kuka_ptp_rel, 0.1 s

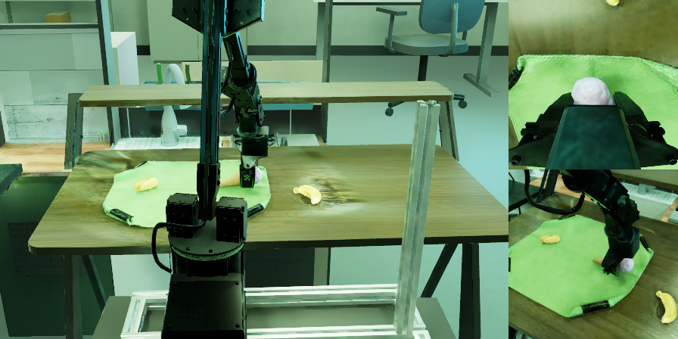R joints -11 14 29 6 31 75, 329 -58 35, 28 -1 -96, -96 3 -28, 39. Camera -663 -38 445, 93 -3 -38, -3 -100 0

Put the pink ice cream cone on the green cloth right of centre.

GRIP(0.0)
